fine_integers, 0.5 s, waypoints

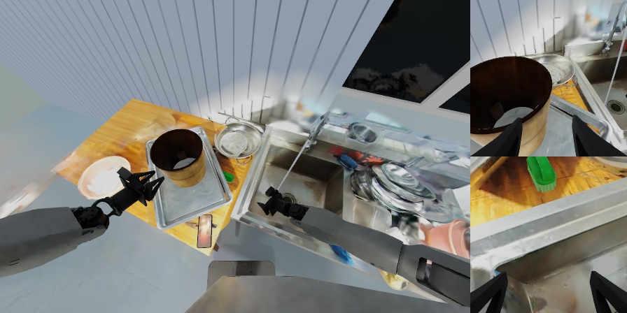R 456 -100 336, 55 57 -62, 72 -70 -1, 77. L 426 338 659, 80 -53 -29, -55 -83 0, 45. Base. Camera 160 60 1201, 55 -1 -84, 0 -100 1
45635,-10002,33574,-23535,-9904,-11384,7672,42648,33772,65912,21800,-6576,16232,4545,0,0,0

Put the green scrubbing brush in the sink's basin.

45445,-10401,33214,-23567,-9902,-11380,7804,42828,33894,66102,21811,-6572,16290,4618,-13,13,1
